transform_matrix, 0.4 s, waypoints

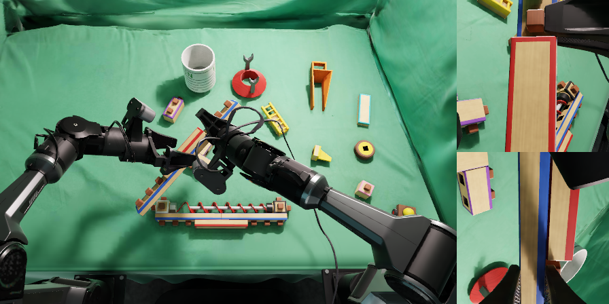R 322 13 192, 62 35 -70, 38 65 66, 15. L 285 90 176, 14 -85 -51, -64 -47 61, 99. Camera 0 0 851, 38 -2 -92, -2 -100 1
right matrix: -0.688 0.378 0.619 0.322 0.674 0.649 0.353 0.013 -0.268 0.660 -0.701 0.192; gripper: 0.015
left matrix: 0.755 -0.641 0.140 0.285 -0.242 -0.471 -0.848 0.090 0.610 0.607 -0.510 0.176; gripper: 0.099

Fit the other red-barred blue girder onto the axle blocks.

right matrix: -0.389 0.831 0.397 0.303 0.921 0.353 0.165 -0.032 -0.003 0.430 -0.903 0.143; gripper: 0.000
left matrix: 0.623 -0.776 0.101 0.228 -0.445 -0.457 -0.770 0.124 0.644 0.434 -0.630 0.204
